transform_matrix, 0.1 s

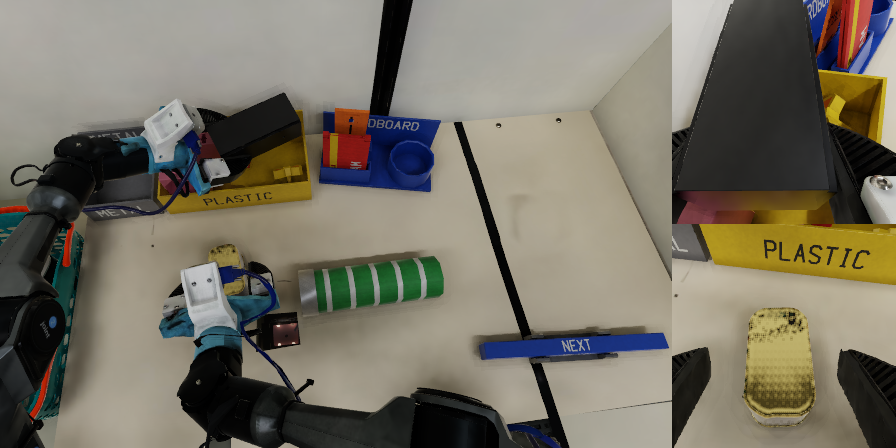R 325 109 73, 78 11 -62, 13 -99 0, 85. L 563 79 113, 40 -78 -47, -92 -36 -18, 67. Camera 114 -36 706, 41 -7 -91, -13 -99 2
right matrix: 0.615 0.134 0.777 0.325 0.079 -0.991 0.107 0.109 0.785 -0.004 -0.620 0.073; gripper: 0.085
left matrix: 0.027 -0.916 0.401 0.563 -0.507 -0.359 -0.784 0.079 0.862 -0.182 -0.474 0.113; gripper: 0.067

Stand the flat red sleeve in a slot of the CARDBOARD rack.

right matrix: 0.615 0.134 0.777 0.325 0.080 -0.991 0.107 0.109 0.784 -0.004 -0.620 0.073
left matrix: 0.067 -0.930 0.362 0.555 -0.507 -0.344 -0.790 0.075 0.859 -0.131 -0.495 0.090; gripper: 0.026
